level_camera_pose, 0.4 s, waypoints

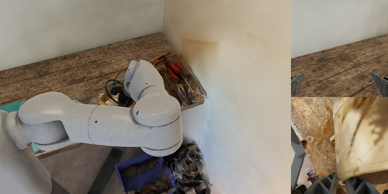R -115 763 524, -38 92 6, 20 1 98, 7. L -991 624 267, 14 26 96, 99 1 -14, 83. Camera 846, 0 79 61, 100 0 0
R471691381462592506520501598007 L252656317514526596599501486083

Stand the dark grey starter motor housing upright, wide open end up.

R464686383497600501544500590000
